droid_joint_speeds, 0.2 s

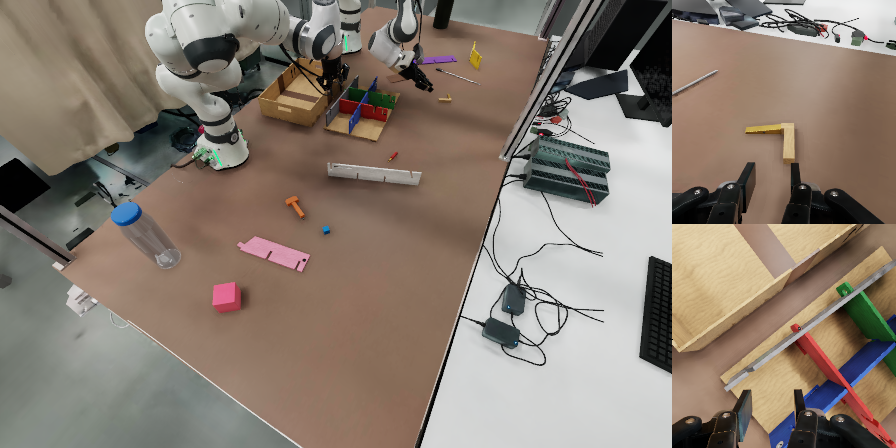R joints -48 45 95 -145 -53 136 -62, 272 -134 170, -5 24 -97, 51 84 18, 40. L joints -28 33 -13 -120 99 127 -145, 570 247 64, 76 33 -57, 40 -92 0, 34. Camera 852 -1152 858, -30 50 -81, 88 48 -2

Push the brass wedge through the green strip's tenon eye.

[0.27, -0.16, -0.48, 0.01, -0.37, 0.54, 0.26, 0.55, 0.00, -0.01, 0.00, -0.01, 0.00, 0.00, 0.00, 0.61]
